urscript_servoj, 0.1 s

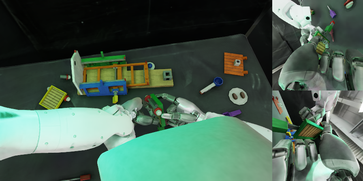R joints 32 -55 19 97 -29 0 23, 367 -50 149, -2 97 25, -80 -16 58, 87, tips -60 -46 199, -60 -151 200, -25 -78 97, -5 -81 92, 14 -86 82. L joints 107 -27 -44 112 -16 -33 -20, 352 -36 123, -25 -65 -72, 82 25 -51, 23, tips -46 78 195, -45 111 195, -27 76 99, -5 78 94, 13 84 84. Camera 159 60 799, 41 -7 -91, -17 -98 0
servoj([0.5514, -0.9537, 0.3314, 1.6935, -0.5073, -0.0011, 0.3998]) # right
rq_move(20) # right
set_thumb([-0.060, -0.046, 0.199]) # right
set_index([-0.060, -0.151, 0.200]) # right
set_middle([-0.025, -0.078, 0.097]) # right
set_ring([-0.005, -0.081, 0.092]) # right
set_little([0.014, -0.086, 0.082]) # right
servoj([1.8671, -0.4638, -0.7760, 1.9589, -0.2751, -0.5722, -0.3458]) # left
rq_move(192) # left
set_thumb([-0.046, 0.078, 0.195]) # left
set_index([-0.045, 0.111, 0.195]) # left
set_middle([-0.027, 0.076, 0.099]) # left
set_ring([-0.005, 0.078, 0.094]) # left
set_little([0.013, 0.084, 0.084]) # left

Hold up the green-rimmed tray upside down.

servoj([0.5254, -0.9367, 0.3644, 1.6854, -0.5279, 0.0125, 0.3889]) # right
rq_move(18) # right
servoj([1.8671, -0.4641, -0.7759, 1.9588, -0.2751, -0.5731, -0.3459]) # left
rq_move(235) # left
set_index([-0.046, 0.111, 0.195]) # left
